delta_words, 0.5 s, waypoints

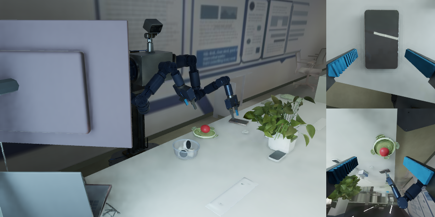R 184 530 1512, 43 87 23, -49 1 87, 88. L 589 734 1833, 28 94 -20, -57 0 -82, 92. Base. Camera 783, 0 34 94, 100 0 0

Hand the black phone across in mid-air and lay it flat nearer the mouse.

R close 1 L right 3 down 27 near 2 tipaway 0 close 1
